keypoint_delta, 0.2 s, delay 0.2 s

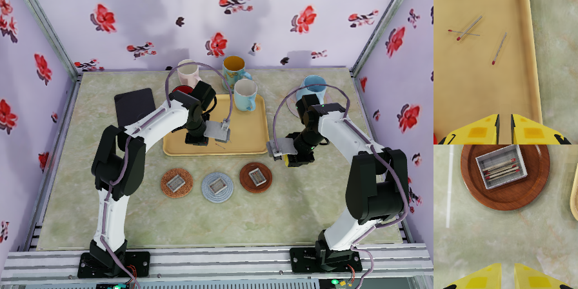R 226 861 446, -27 96 -4, -18 -1 98, 9. L -40 878 536, 21 97 14, -14 18 -97, 9. Camera 955, 0 86 51, 100 0 0

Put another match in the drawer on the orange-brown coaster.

R549474498500500508505501500 L531513513473505478491506491
